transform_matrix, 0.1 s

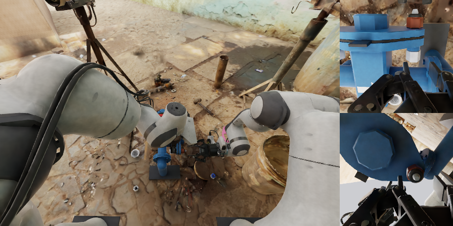R 392 -123 170, -4 100 0, -85 -3 -53, 50. L 383 -19 244, 6 3 -100, -100 -4 -6, 36. Camera 60 -12 919, 64 1 -76, 1 -100 -1
right matrix: 0.527 -0.849 -0.038 0.392 0.021 -0.032 0.999 -0.123 -0.850 -0.528 0.001 0.170; gripper: 0.050
left matrix: 0.038 -0.997 0.061 0.383 -0.999 -0.036 0.034 -0.019 -0.031 -0.062 -0.998 0.244; gripper: 0.036

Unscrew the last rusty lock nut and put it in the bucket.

right matrix: 0.359 -0.933 -0.038 0.391 0.011 -0.037 0.999 -0.117 -0.933 -0.359 -0.002 0.169
left matrix: 0.038 -0.997 0.060 0.385 -0.999 -0.036 0.035 -0.018 -0.033 -0.061 -0.998 0.212
